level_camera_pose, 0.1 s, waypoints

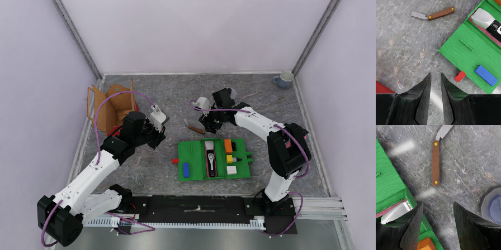R 65 880 497, -55 79 28, 45 0 89, 44. L -132 791 404, 58 59 56, 70 0 -72, 13. Camera 970, -3 87 50, 100 4 0
R516720374445579528545500589044 L467698351558559556570500428013

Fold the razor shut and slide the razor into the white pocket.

R515723374444579527545501589039 L467698351558559556569500428012
